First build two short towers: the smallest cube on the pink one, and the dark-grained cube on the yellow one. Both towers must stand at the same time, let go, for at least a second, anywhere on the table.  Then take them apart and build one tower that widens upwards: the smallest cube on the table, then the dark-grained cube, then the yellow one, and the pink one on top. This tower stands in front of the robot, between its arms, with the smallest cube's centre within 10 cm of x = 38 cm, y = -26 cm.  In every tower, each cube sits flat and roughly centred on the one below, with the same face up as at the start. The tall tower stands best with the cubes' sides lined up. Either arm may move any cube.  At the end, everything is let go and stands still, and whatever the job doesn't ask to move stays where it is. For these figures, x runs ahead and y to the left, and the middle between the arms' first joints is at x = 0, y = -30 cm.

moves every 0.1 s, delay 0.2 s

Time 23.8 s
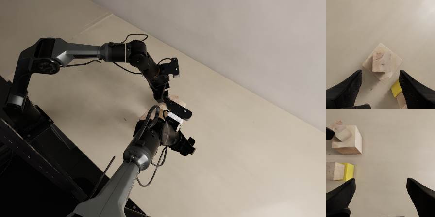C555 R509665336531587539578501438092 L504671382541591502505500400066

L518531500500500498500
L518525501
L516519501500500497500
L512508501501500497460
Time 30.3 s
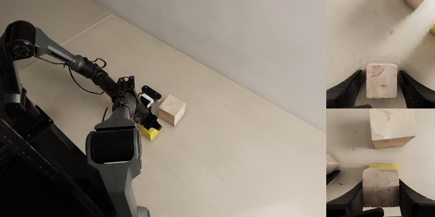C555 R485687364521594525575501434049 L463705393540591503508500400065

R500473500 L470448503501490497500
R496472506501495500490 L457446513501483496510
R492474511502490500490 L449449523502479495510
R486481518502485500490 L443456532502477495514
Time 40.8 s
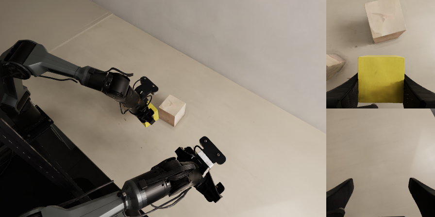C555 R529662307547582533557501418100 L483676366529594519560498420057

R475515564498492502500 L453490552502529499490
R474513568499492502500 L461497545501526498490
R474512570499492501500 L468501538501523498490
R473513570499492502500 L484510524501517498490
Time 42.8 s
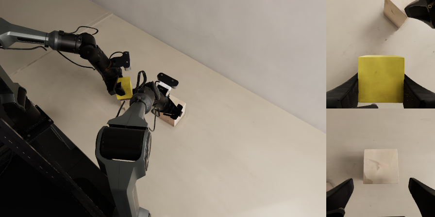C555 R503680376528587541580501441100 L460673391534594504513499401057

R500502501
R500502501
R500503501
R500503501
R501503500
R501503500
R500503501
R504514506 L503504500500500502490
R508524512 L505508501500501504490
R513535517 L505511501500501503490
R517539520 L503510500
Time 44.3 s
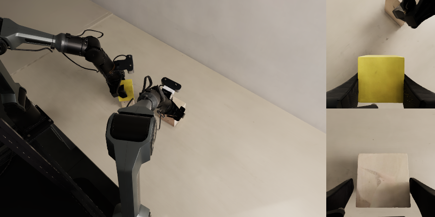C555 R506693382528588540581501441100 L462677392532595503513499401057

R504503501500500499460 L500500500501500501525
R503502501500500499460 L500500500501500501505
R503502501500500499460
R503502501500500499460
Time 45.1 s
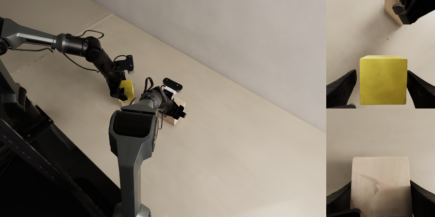C555 R508695384528587540581501441079 L462678392531595504513500401085

R496441500500490499490 L477448500501493496500
R491425503501484499490 L466454510502487494500
R488420504501481499490 L457464520503483493500
R483422503501480499490 L446483533504479492509
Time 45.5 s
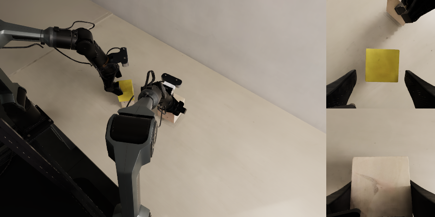C555 R506685383525588540584500447079 L457666392534594506517500401085

R480426502500480499490 L439497541504477491509
R473436503500481499490 L439504545505476490510
R466444504500481499490 L442505546506477489506
R455458507501482500490 L454503538505482491500
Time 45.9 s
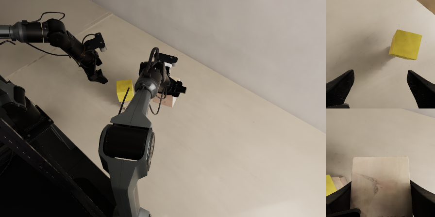C555 R501662385516588545594501465079 L440660402539590518539501408095

R446468509501482500490 L464502530504487493500
R436478511501481500490 L481500517503494495500
R430484513501479500490 L492498507502498496500
R434493513501480500490 L499497502
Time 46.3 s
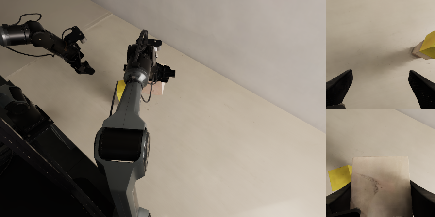C555 R487649388507588547599500485079 L425662415541586530557502418099

R441500513500482500490 L500497500
R460508512500487500490 L500498500
R477514512501491500490
R491510509501495500490 L500498500
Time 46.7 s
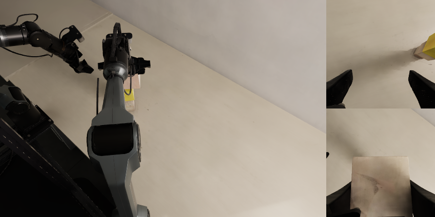C555 R465648392496588548600501506079 L424662416542585531558501418099

R497503507502498500490 L500498500
R498499504 L500498500
R498496503 L500498500
R499496503 L500498500
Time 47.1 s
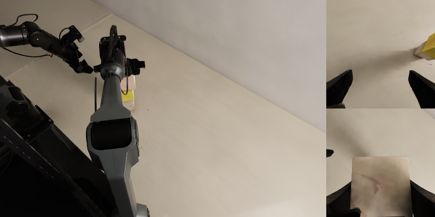C555 R462652394494588547599500512079 L424662416542585531558501418099

R499497503 L501498500
R499497503
R499497503
R499496502
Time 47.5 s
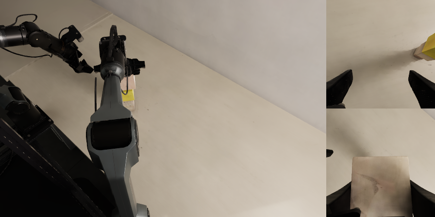C555 R462652394494588547599500512079 L424662416543585532558501418099

R499497502
R499497502
R499497502
R499497502
R499497502
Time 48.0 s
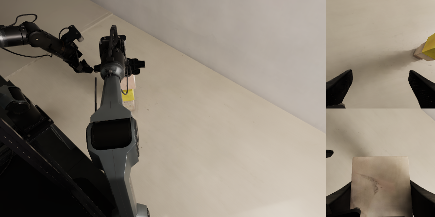C555 R462652394494588547599500512079 L424662416543585532558501418099

R499497502
R499497502
R499505500502500501490
R499512499503500501490
R500516498
R500513498
R499504499
R499500498
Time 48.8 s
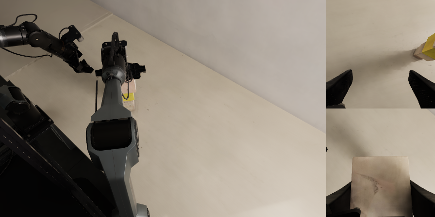C555 R462658394494588548599501512079 L424662416543585532558501418099

R500500498500500501522
R500500498499500501522
R500500498499500500519
R499500498
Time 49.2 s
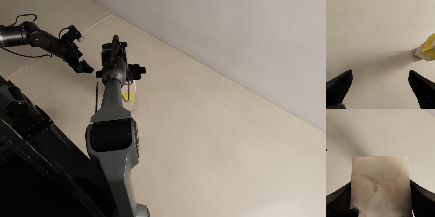C555 R462658394493587549599501512089 L424662416543585532558501418099

R500500497
R500500497
R501501497
R502490491
R503479485
R505464468
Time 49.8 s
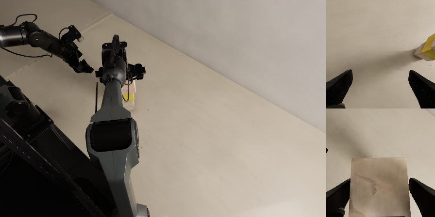C555 R462658394493587550599501511100 L424662416543585532558501418099

R506454455
R508460440
R509473430497500500500
R509488436496500500500
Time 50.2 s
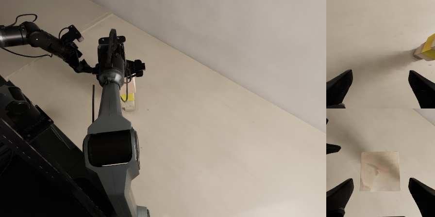C555 R463645385493585552599501512100 L424662416543585532558501418099

R507496447496500500500
R505502468496500499500
R503505482496500499500
R502507491496500499500
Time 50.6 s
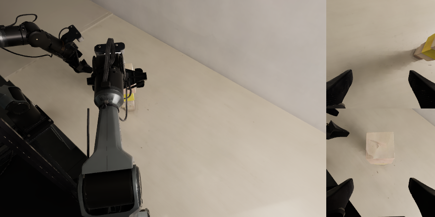C555 R465637368493585552599501512100 L424662416543585532558501418099

R501507493496500500500
R501506493496500500500
R501506493496500500500
R501506494497500499500
R501506494497500499500
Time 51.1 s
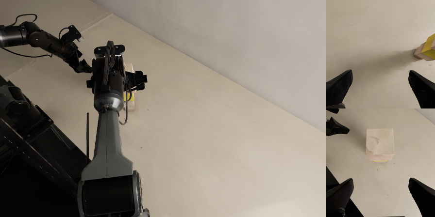C555 R465637366493585552599501512100 L424662416543585532558501418099

R501506494497500499500
R502506494497500500500
R502505494
R501505495
R501505495
R501505495
R501505495
R501505495
R501505495
R501504496
R501502497
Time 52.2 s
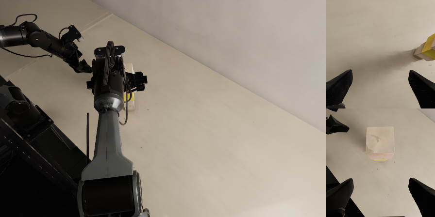C555 R465638365493586550599501512100 L424662416543585532558501418099

R501501498
hold
hold
hold
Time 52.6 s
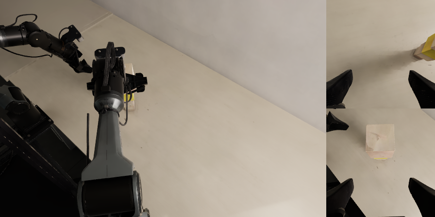C555 R465638365493587549599501512100 L424662416543585532558501418099

hold
hold
hold
hold
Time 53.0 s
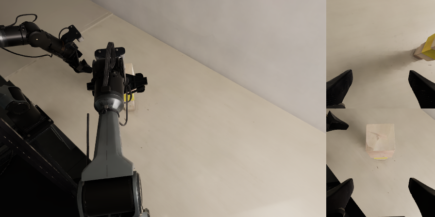C555 R465638364493587549599501512100 L424662416543585532558501418099

hold
hold
hold
hold
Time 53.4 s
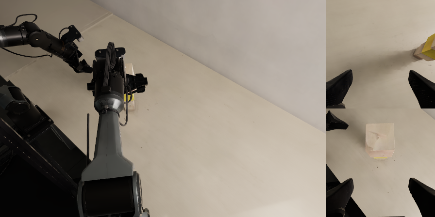C555 R465638364493587549599501512100 L424662416543585532558501418099

done
